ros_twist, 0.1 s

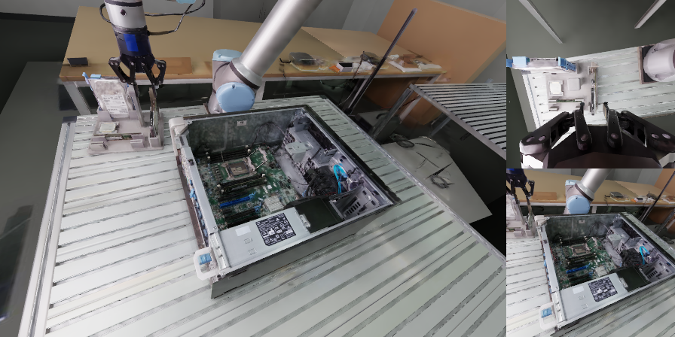R 81 -289 164, 1 0 -100, 12 99 0, 44. Camera 710 -269 518, -55 38 -74, 39 90 17

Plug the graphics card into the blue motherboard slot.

twist: {linear: {x: -0.001, y: 0.000, z: -0.052}, angular: {x: 0.00, y: 0.00, z: 0.00}}
gripper: {position: 0.038}
